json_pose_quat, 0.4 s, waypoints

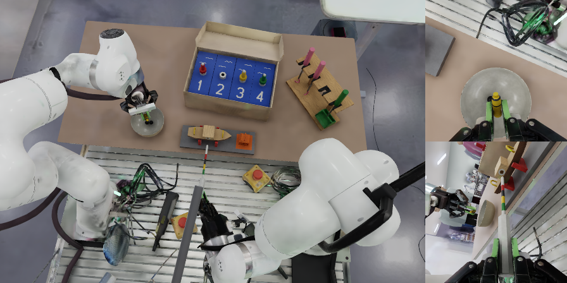R -5 18 66, 90 38 -24, -2 -50 -87, 19. L 264 243 93, -26 -15 -96, -49 87 0, 12. Camera -248 -25 1162, 37 1 -93, 8 -100 1
{"right": {"position": [-0.005, 0.018, 0.066], "rotation": [0.421, -0.738, 0.271, -0.453], "gripper": 0.019}, "left": {"position": [0.264, 0.243, 0.093], "rotation": [0.145, 0.252, -0.956, 0.038], "gripper": 0.012}}

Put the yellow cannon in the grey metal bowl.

{"right": {"gripper": 0.000}, "left": {"position": [0.267, 0.242, 0.086], "rotation": [0.143, 0.252, -0.956, 0.037], "gripper": 0.000}}
